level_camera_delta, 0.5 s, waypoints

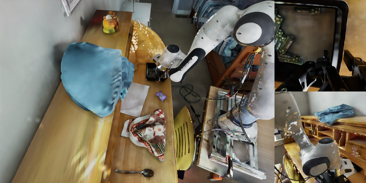R 145 845 700, -16 97 18, -4 17 -98, 28. Camera 887, 0 83 56, 100 0 0

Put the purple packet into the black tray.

R508449481498507500501
